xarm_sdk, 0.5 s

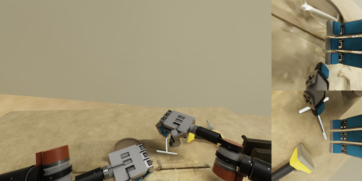R 677 -180 58, 24 -17 -96, -95 -23 -20, 29, tips -99 -65 136, -96 -107 133, -70 -123 129, -44 -137 125. L 474 -12 15, 29 8 -96, 81 -55 20, 2, tips -98 78 126, -81 85 111, -54 98 107, -28 111 97. Base. Camera 113 0 547, 94 0 -35, 0 -100 0
right.set_servo_cartesian([676.8, -179.6, 58.0, -168.2, -12.5, -78.9])
right.set_gripper_position(171)
right.move_thumb(-98.6, -65.4, 136.1)
right.move_index(-96.1, -106.6, 132.9)
right.move_middle(-70.2, -122.6, 129.3)
right.move_ring(-43.9, -137.4, 125.1)
left.set_servo_cartesian([473.6, -11.8, 14.8, 168.3, -12.7, 58.2])
left.set_gripper_position(14)
left.move_thumb(-98.0, 78.0, 126.1)
left.move_index(-80.5, 85.0, 111.1)
left.move_middle(-54.3, 98.5, 107.0)
left.move_ring(-28.2, 111.3, 96.8)
base.move(0.0, 0.0, 0.0)

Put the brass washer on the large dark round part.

right.set_servo_cartesian([676.8, -179.4, 57.9, -168.2, -12.5, -78.9])
right.set_gripper_position(185)
right.move_thumb(-98.5, -65.7, 135.8)
right.move_middle(-70.2, -122.5, 129.3)
right.move_ring(-43.8, -137.4, 125.0)
left.set_servo_cartesian([462.1, -8.3, 33.0, 168.6, -12.5, 57.9])
left.set_gripper_position(186)
left.move_thumb(-99.2, 70.9, 131.9)
left.move_index(-89.1, 99.1, 124.9)
left.move_middle(-62.0, 112.3, 121.4)
left.move_ring(-34.4, 123.7, 112.3)
